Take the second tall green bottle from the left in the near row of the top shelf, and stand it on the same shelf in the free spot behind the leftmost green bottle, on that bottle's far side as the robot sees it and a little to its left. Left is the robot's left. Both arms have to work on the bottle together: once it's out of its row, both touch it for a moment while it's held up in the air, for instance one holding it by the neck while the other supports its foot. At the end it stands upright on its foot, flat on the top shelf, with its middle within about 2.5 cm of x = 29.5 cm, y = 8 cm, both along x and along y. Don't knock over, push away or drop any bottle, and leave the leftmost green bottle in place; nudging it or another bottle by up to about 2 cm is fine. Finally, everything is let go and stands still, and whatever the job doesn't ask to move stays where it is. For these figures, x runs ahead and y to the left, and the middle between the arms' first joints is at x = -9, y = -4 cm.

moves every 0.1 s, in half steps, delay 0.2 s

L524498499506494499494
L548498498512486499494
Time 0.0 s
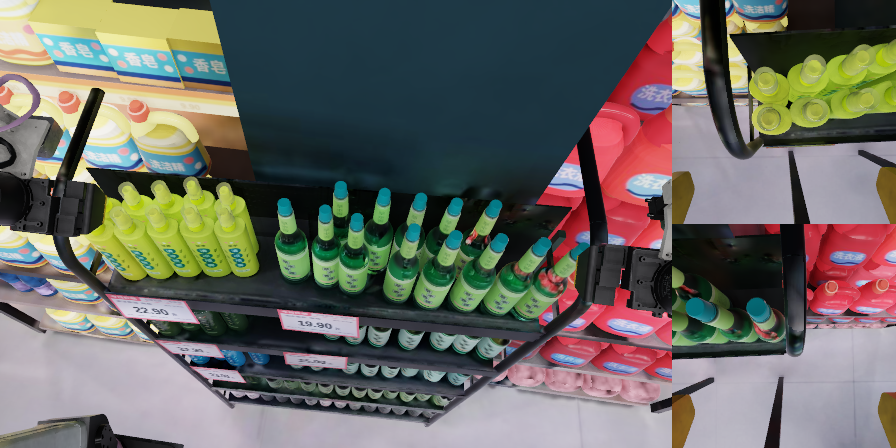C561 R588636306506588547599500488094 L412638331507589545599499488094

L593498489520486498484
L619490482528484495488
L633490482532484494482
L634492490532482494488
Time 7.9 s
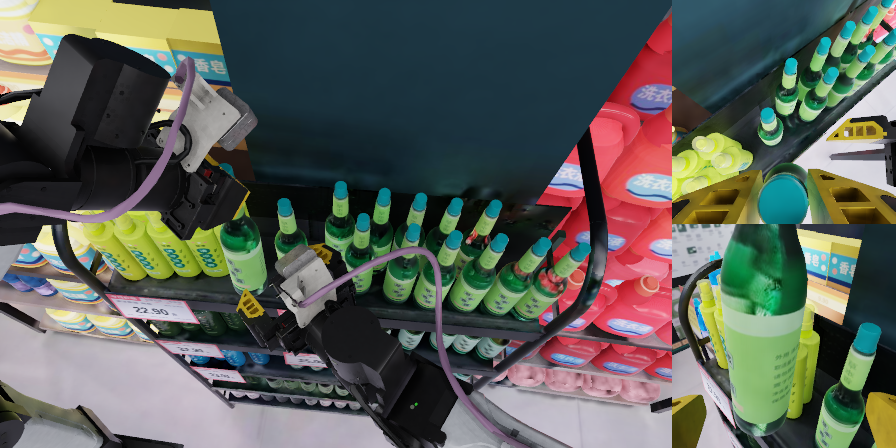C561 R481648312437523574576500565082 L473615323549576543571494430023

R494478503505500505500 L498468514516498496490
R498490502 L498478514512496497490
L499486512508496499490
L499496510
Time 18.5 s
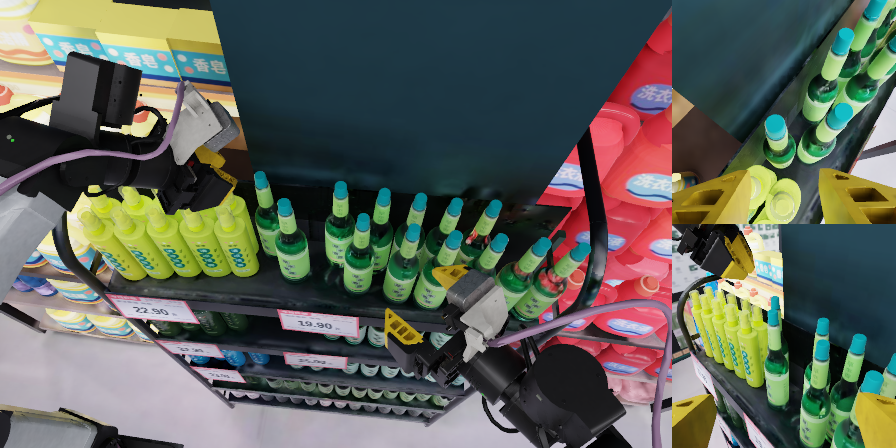C561 R523636301436516575576501565072 L465638343562570535550498414035

hold
hold
hold
hold
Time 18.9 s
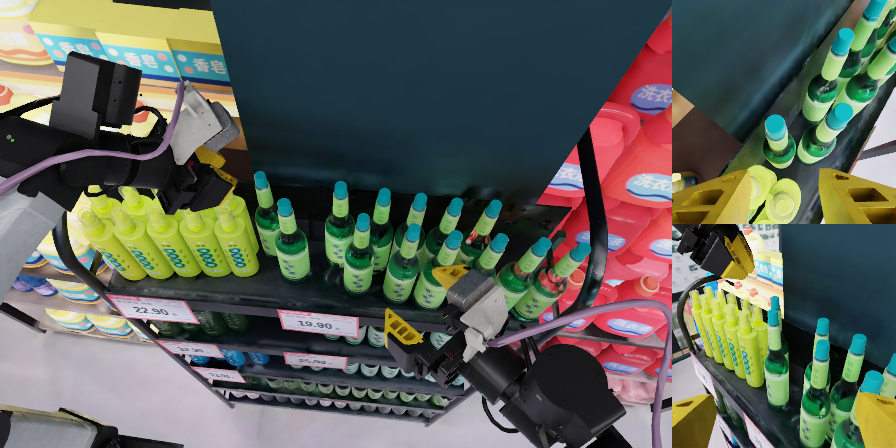C561 R523636301436516575576501565072 L465638343562570535550498414035

done
